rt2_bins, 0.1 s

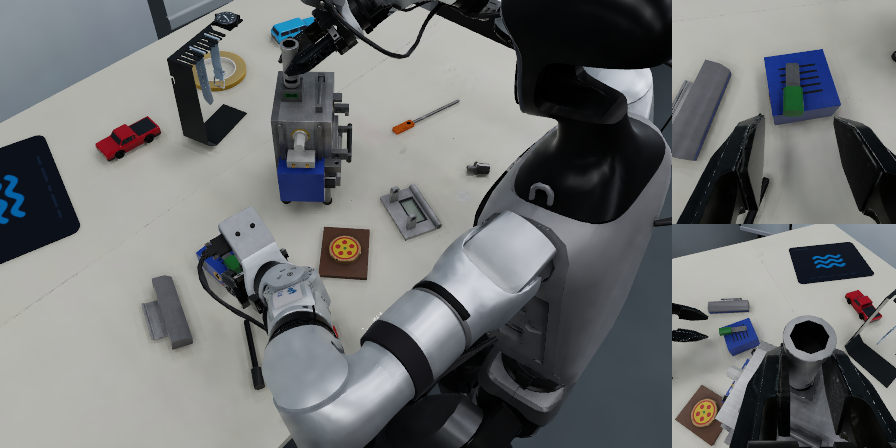R 394 -6 238, 40 77 -49, 89 -46 -1, 22. L 292 201 76, 77 -16 -62, -21 -98 0, 45. Camera -78 437 711, 40 -46 -79, -75 -66 0

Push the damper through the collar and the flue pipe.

0 128 128 127 128 128 128 255 128 128 128 128 128 128 113
